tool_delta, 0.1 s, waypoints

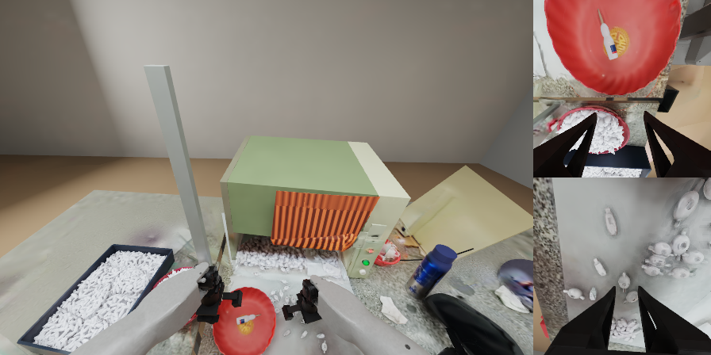R 176 876 351, 0 100 -1, -26 1 96, 34. L -175 760 322, 0 100 0, -2 0 -100, 70. Base. Camera 912, 1 53 85, 100 -2 0

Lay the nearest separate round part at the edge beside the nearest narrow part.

R499499510500500500501 L500499500500500500501 B500500500
